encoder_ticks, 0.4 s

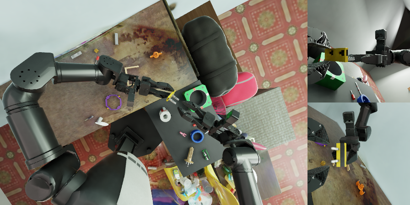R joints 81 -139 -59 -87 -111 15 50, 447 16 190, -13 95 -27, 73 -9 -68, 48. L joints 89 116 48 -100 21 -37 17, 462 93 164, 48 -87 -10, -67 -28 -69, 27. Camera 416 173 819, -8 -7 -99, 66 -75 0
2967,470,1381,1053,780,2222,2618,48,3059,3368,2598,913,2284,1625,2245,27

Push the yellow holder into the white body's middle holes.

2964,473,1383,1055,781,2222,2621,48,3059,3368,2598,913,2284,1625,2245,0
